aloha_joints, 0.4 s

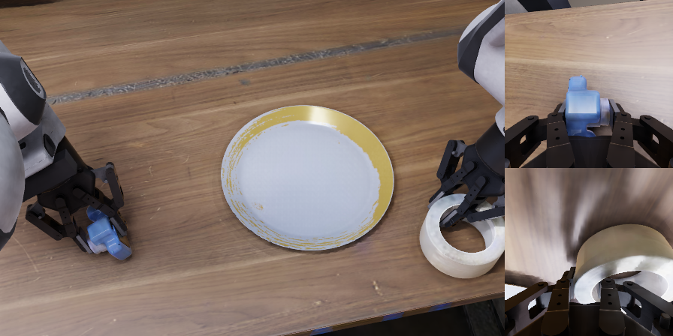R joints -2 25 -20 -133 44 129 -25, 420 -349 28, -10 49 -87, -98 -20 0, 23. L joints -9 35 6 -112 -28 117 145, 486 138 32, -45 -34 -83, -17 94 -29, 42. Camera 14 26 864, 54 -12 -84, -22 -98 0
[-0.163, 0.606, 0.096, -1.959, -0.489, 2.034, 2.525, 0.50, -0.039, 0.433, -0.347, -2.318, 0.769, 2.246, -0.438, 0.28]

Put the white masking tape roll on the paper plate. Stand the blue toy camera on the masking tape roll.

[-0.169, 0.574, 0.105, -1.965, -0.484, 2.009, 2.516, 0.03, -0.037, 0.411, -0.352, -2.324, 0.753, 2.237, -0.424, 0.00]
